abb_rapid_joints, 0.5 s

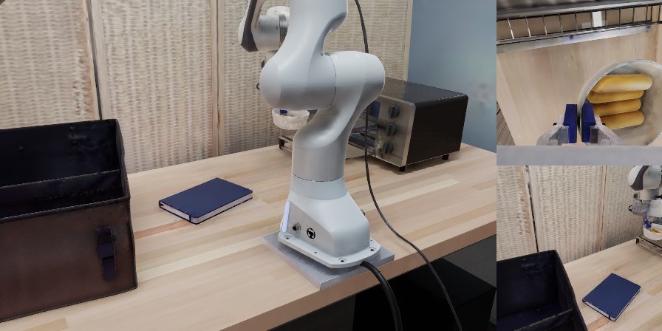R joints -13 15 -13 -125 2 128 -64, 459 -230 177, -19 7 -98, -97 13 19, 4. Camera -722 610 549, 80 -48 -36, -52 -86 0
MoveAbsJ [-13.4,14.9,-12.9,-124.6,2.2,127.8,-64.4], vmax, fine, tool0;
g_MoveTo 3.9;

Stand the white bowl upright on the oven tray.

MoveAbsJ [-21.2,24.5,-15.6,-105.7,-0.4,118.6,-78.0], vmax, fine, tool0;
g_MoveTo 0.0;
